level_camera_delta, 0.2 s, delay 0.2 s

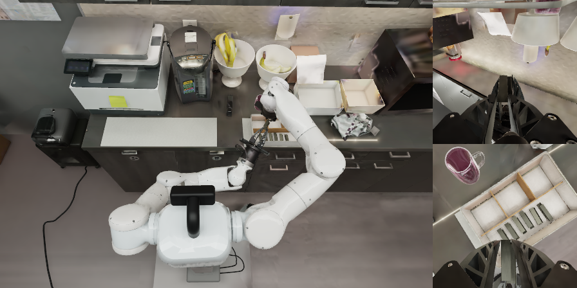R 264 997 680, 13 96 23, 85 1 -52, 12. L 239 1012 627, 48 -40 78, -85 -1 52, 13. Camera 1167, 2 88 48, 100 -2 0

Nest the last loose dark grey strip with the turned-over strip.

R500500500500500500496 L501497504500500500494
